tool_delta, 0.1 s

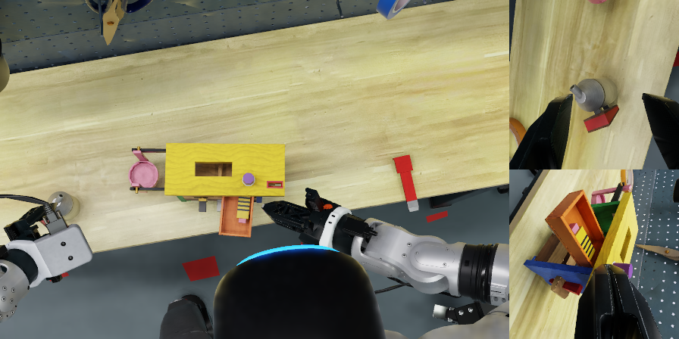R 20 896 98, -83 45 33, -33 -87 36, 0. L -262 942 80, 24 80 54, 35 45 -82, 55. Camera 1029, 0 99 17, 100 0 0

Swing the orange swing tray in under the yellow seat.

R500488502493503522500 L484493501492483484501
